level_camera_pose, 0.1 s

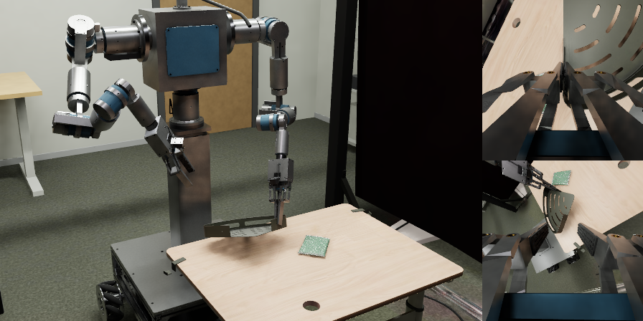R -158 617 1548, 43 84 33, -4 39 -92, 55. L 128 837 1692, -6 83 -55, -82 28 51, 2. Camera 933, 0 34 94, 100 0 0
R460654637543584533496539408055 L532709673494583445418528551002

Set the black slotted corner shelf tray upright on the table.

R461654638543584534498538408056 L535715674493591459411513544000
